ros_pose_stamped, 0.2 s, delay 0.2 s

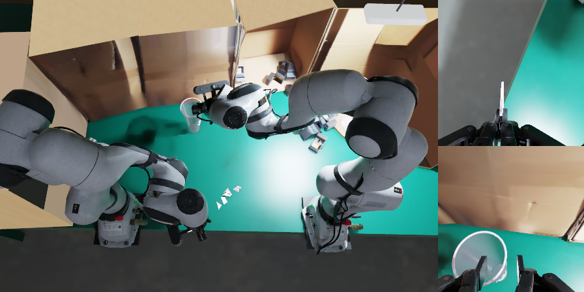R 366 84 217, 60 30 -74, 35 -93 -10, 42. L -88 91 124, 0 -1 -100, 93 38 0, 3. Camera -300 29 1284, 42 -1 -91, 2 -100 1
right_pose: {position: {x: 0.3655, y: 0.0838, z: 0.2170}, orientation: {x: -0.922, y: -0.147, z: -0.340, w: 0.111}}
right_gripper: {position: 0.0418}
left_pose: {position: {x: -0.0875, y: 0.0907, z: 0.1235}, orientation: {x: 0.558, y: 0.830, z: -0.003, w: 0.004}}
left_gripper: {position: 0.0027}

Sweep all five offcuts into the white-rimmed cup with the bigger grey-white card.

right_pose: {position: {x: 0.3637, y: 0.0787, z: 0.2122}, orientation: {x: -0.923, y: -0.145, z: -0.338, w: 0.109}}
right_gripper: {position: 0.0420}
left_pose: {position: {x: -0.0887, y: 0.0886, z: 0.1225}, orientation: {x: 0.559, y: 0.829, z: 0.000, w: 0.002}}
left_gripper: {position: 0.0000}
